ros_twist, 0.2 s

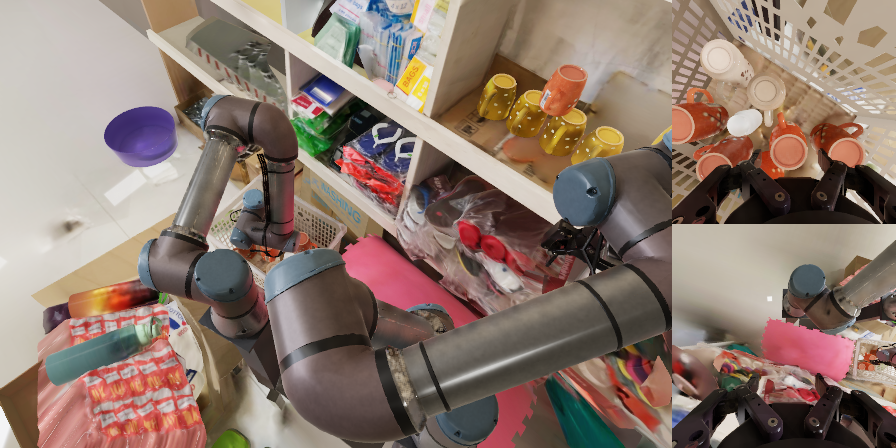R 253 -344 1077, 0 0 -100, -1 100 0, 88. L 374 516 339, 8 4 -100, -42 91 0, 88. Camera -248 -144 1723, 49 28 -82, 49 -87 0

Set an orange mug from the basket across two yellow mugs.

right_twist: {linear: {x: 0.000, y: 0.000, z: 0.000}, angular: {x: 0.00, y: 0.00, z: 0.00}}
right_gripper: {position: 0.088}
left_twist: {linear: {x: 0.007, y: 0.002, z: -0.087}, angular: {x: 0.00, y: 0.00, z: 0.00}}
left_gripper: {position: 0.088}
